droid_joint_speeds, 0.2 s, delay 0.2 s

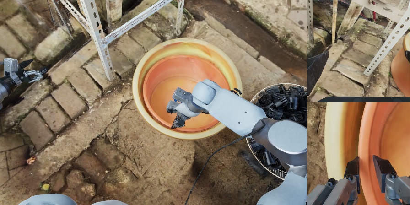R joints 23 80 -97 67 67 -32 -44, 435 40 214, -25 25 -93, 96 -3 -27, 20. L joints 103 -32 -70 -83 -67 22 35, 453 609 419, 89 -19 -41, -7 -95 30, 101. Camera 138 26 1332, 31 11 -94, 33 -94 0

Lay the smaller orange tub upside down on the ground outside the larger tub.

[0.27, 0.00, 0.02, -0.02, 0.00, -0.08, -0.29, 1.00, 0.00, 0.00, 0.00, 0.00, 0.00, 0.00, 0.00, 0.00]
